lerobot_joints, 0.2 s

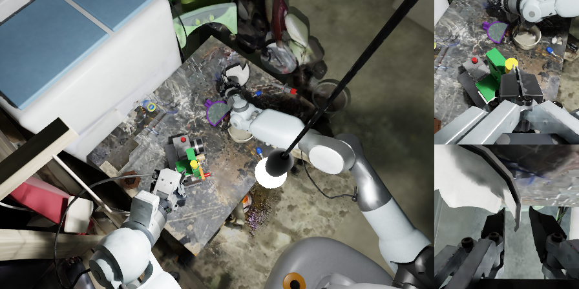R joints -136 -66 49 44 -18 0 -32, 807 -562 58, 63 -59 -50, 62 77 -14, 23. L joints 112 80 -80 -41 -97 27 70, 650 -82 378, 13 -73 -67, -98 -17 0, 0. Camera 483 17 1099, 17 -28 -94, -85 -53 0
{"right_j1.pos": -136.4, "right_j2.pos": -65.7, "right_j3.pos": 49.2, "right_j4.pos": 43.9, "right_j5.pos": -17.6, "right_j6.pos": 0.4, "right_j7.pos": -32.4, "right_grip.pos": 25, "left_j1.pos": 112.0, "left_j2.pos": 80.3, "left_j3.pos": -80.1, "left_j4.pos": -41.2, "left_j5.pos": -97.4, "left_j6.pos": 27.4, "left_j7.pos": 69.9, "left_grip.pos": 0}

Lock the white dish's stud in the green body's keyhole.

{"right_j1.pos": -137.3, "right_j2.pos": -65.9, "right_j3.pos": 49.4, "right_j4.pos": 42.2, "right_j5.pos": -17.4, "right_j6.pos": 0.9, "right_j7.pos": -32.0, "right_grip.pos": 25, "left_j1.pos": 112.0, "left_j2.pos": 80.3, "left_j3.pos": -80.1, "left_j4.pos": -41.2, "left_j5.pos": -97.4, "left_j6.pos": 27.4, "left_j7.pos": 69.9, "left_grip.pos": 0}
